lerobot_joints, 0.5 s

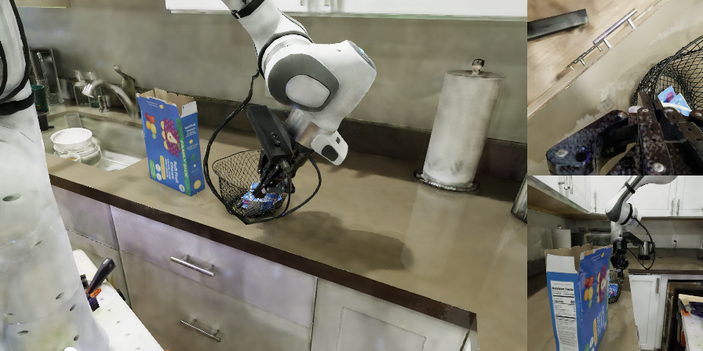R joints -12 3 -3 -134 27 114 -13, 422 -18 88, -21 47 -85, 36 85 38, 4. Camera -29 -479 452, 63 63 -45, 71 -70 1
{"j1.pos": -12.1, "j2.pos": 3.4, "j3.pos": -3.1, "j4.pos": -134.0, "j5.pos": 27.2, "j6.pos": 114.4, "j7.pos": -12.6, "grip.pos": 5}

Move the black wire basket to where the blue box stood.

{"j1.pos": -12.2, "j2.pos": 3.4, "j3.pos": -3.0, "j4.pos": -134.0, "j5.pos": 27.2, "j6.pos": 114.5, "j7.pos": -12.6, "grip.pos": 52}
